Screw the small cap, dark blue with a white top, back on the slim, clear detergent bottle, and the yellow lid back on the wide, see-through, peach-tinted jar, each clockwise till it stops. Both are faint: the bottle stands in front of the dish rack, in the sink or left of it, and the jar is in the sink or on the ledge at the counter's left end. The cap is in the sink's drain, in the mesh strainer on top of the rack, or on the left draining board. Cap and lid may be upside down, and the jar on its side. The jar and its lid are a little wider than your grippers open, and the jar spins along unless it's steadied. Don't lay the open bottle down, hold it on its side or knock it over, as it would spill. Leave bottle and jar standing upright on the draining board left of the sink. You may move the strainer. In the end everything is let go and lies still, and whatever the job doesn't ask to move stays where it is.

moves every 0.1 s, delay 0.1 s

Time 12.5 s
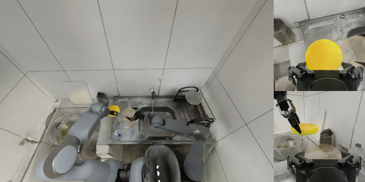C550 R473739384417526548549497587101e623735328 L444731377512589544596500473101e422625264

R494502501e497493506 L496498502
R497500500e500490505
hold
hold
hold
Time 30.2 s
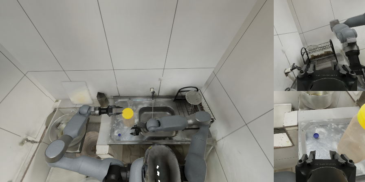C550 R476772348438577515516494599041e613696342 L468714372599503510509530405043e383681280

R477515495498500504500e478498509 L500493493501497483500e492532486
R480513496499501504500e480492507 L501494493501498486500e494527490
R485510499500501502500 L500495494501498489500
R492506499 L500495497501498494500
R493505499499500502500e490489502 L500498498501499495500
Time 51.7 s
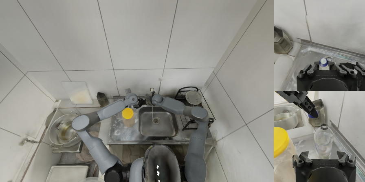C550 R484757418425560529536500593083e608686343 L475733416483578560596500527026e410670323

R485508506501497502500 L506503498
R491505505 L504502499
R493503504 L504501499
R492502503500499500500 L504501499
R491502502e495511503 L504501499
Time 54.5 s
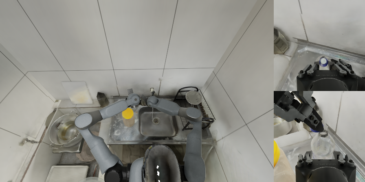C550 R475760423426557536544499590062e602695346 L478736419483578560596500527026e414669325

L497511509
L498511505
L498509503
L498509502
L498510501
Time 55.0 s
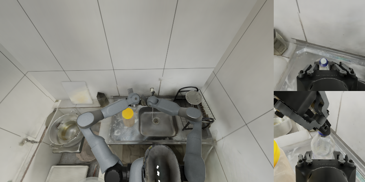C550 R475760423426557536544499590062e602695346 L478739422483578560596500527026e415671327

L499510499
L499508500499508500490e488511495
L500503500500516500490e479513488
L500503500500518499490
L500502499500518500490
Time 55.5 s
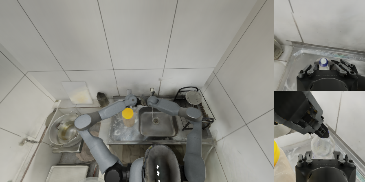C550 R475760423426557536544500590062e602695346 L478742422494578562600501509026e409675323

L500502499500518500490
L500502499499518500490
L500502499499518500490
L499502500500518499490
L499502500500518499490e499468482
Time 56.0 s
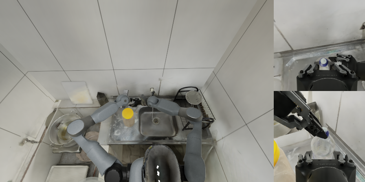C550 R475760423426557536544500590062e602695346 L479742422514578561597501477026e401677316

L499502499499517500490e509451483
L497502499499517501490
L498502499499518501490
L498502499499518500490e506486497
L498502500499518500490
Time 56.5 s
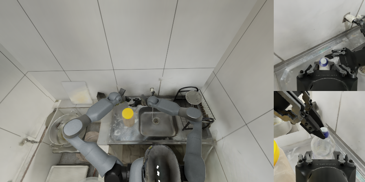C550 R475760423426557536544499590062e603695346 L479742422536578552582501442026e403663310

L498502500499517500490
L498502501500517500490
L498502501500518500490e517485509
L498502501499518500490e522483512
L497502501500517501490
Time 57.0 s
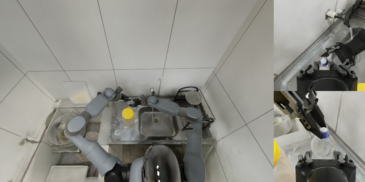C550 R475760423426557536544499590062e603695346 L479742421551578536557501418026e408660314

L498502501500517500490
L498502501499518500490
L498502501499518500490
L498502502500518500490
L499501501500518500490
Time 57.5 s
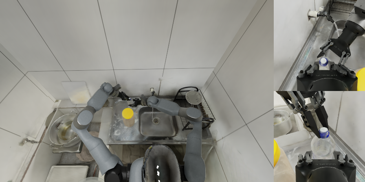C550 R475760423426557536544499590062e603695346 L479742421560578519529501404026e416661322

L499501501500517500490
L499501502500518500490
L499501502500510500490
L500501502
hold
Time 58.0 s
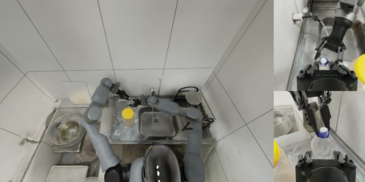C550 R475760423426557536544499590062e602695346 L479742420562578503503501400026e424666331

hold
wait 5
R500500500500500500527 L500501501500500500518
R500500500500500500527 L500501501500500500518
R501499501500500500521 L499501500499500501513
R503496504501501500506
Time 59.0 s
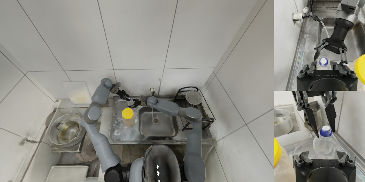C550 R474762422426557535543500590087e602695346 L479742421562578503504501400041e424667331

R503496504
R502497503
R501498502
R512498496 L492492499500497500500
R523499490 L486483499500494500500
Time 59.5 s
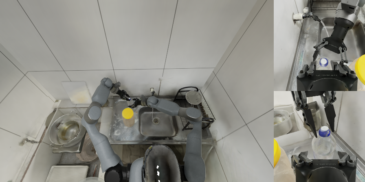C550 R475761422426557536544499590087e603695346 L479742421562578503504500400042e424666331

R528497488 L484477501501492500500
R523496487 L488481500501492500500
R515495491 L493488498500495500500
R511493494 L496492498500497500500
R509492495 L498493499500497500500
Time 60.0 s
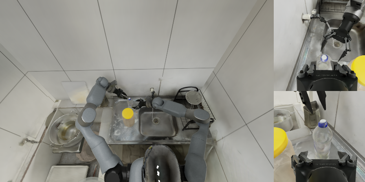C550 R486758417426557536544499590088e614693341 L472734421561578510516500401042e419661325

R508491496 L497493500
R505493496 L498494500500498500500
R504493496 L498495500
R504494496 L499495500501498499500
R504494497 L499496500500498499500
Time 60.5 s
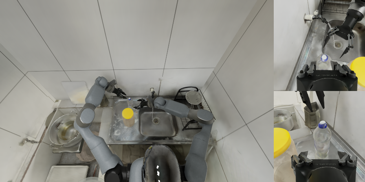C550 R490754416427557537544499590088e618690339 L471731421561578513520500402042e418660323

R504494497 L498496499500498500500
R503495498 L499496500
R501497498 L500496500
hold
hold
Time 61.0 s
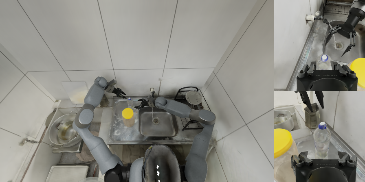C550 R491753415426557536544499590088e619689338 L471730420561578514522500402042e417659322

hold
hold
hold
hold
hold
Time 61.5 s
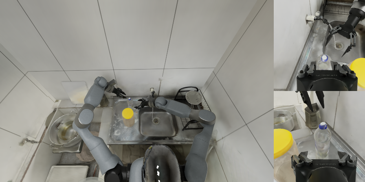C550 R491753415426557536544499590088e619689338 L471730420561578514522500402042e417659322

hold
hold
hold
hold
hold
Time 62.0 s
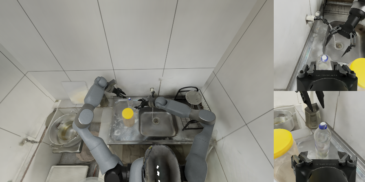C550 R491753415426557536544499590088e619689338 L471730420561578514522500402042e417659322

hold
hold
hold
hold
